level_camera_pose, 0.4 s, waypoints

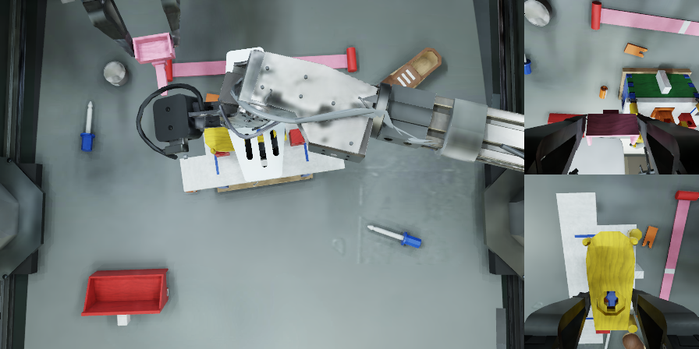R -9 564 102, -5 100 0, -12 -1 99, 42. L -146 526 210, 14 85 -51, 98 -4 20, 47. Camera 714, -1 100 7, 100 1 0
R498641275495600500488499599042 L464632303514585449598496520047

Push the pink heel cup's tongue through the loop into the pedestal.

R498643276495600500488499599000 L464632303514585449598496520004
